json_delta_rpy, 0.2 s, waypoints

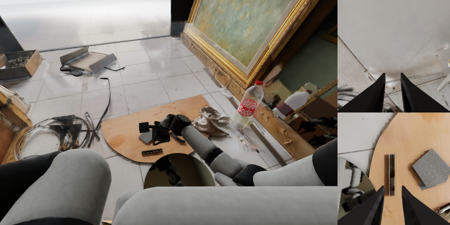R 478 129 99, -6 44 -89, 99 16 1, 27. L 331 420 66, 17 -9 -98, -95 25 -19, 24. Base. Camera 64 61 731, 69 0 -72, 0 -100 0

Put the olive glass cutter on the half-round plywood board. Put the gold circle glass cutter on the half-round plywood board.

{"right": {"position": {"x": 0.1, "y": 0.0, "z": 0.0}, "grip": 0.31}, "left": {"position": {"x": -60.1, "y": -13.1, "z": -4.3}, "rotation": {"roll": -2.9, "pitch": 6.3, "yaw": -7.2}, "grip": 0.28}}
